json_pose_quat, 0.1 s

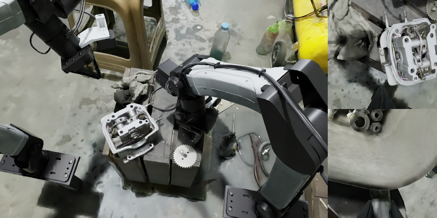R 170 -108 41, -7 -18 -98, -34 -92 20, 15. L 213 166 185, -4 -46 -89, -83 -48 29, 0. Camera -113 -74 720, 44 9 -89, 19 -98 -1
{"right": {"position": [0.170, -0.108, 0.041], "rotation": [0.097, 0.979, -0.177, -0.018], "gripper": 0.015}, "left": {"position": [0.213, 0.166, 0.185], "rotation": [0.217, 0.855, -0.462, 0.092], "gripper": 0.000}}

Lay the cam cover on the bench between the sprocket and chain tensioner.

{"right": {"position": [0.170, -0.109, 0.041], "rotation": [0.098, 0.979, -0.178, -0.019], "gripper": 0.055}, "left": {"rotation": [0.217, 0.855, -0.463, 0.092]}}
